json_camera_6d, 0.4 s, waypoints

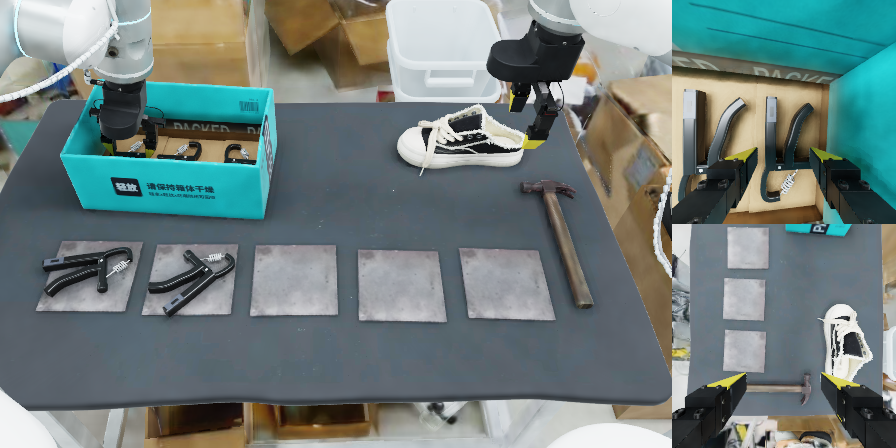R 304 -160 917, -3 63 78, -3 -78 63, 85. L -407 -147 1130, -20 63 75, -98 -13 -15, 61. Camera 849, 2 -63 -77
{"right": {"position": [0.304, -0.160, 0.917], "rotation": [-0.999, 0.001, -0.046, -0.029, -0.780, 0.625], "gripper": 0.085}, "left": {"position": [-0.407, -0.147, 1.130], "rotation": [-0.001, 0.763, -0.646, -0.980, -0.130, -0.152], "gripper": 0.061}}

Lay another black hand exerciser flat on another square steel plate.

{"right": {"position": [0.304, -0.160, 0.917], "rotation": [-0.999, 0.001, -0.046, -0.029, -0.780, 0.625], "gripper": 0.085}, "left": {"position": [-0.410, -0.125, 1.156], "rotation": [-0.022, 0.780, -0.626, -0.985, -0.124, -0.120], "gripper": 0.062}}
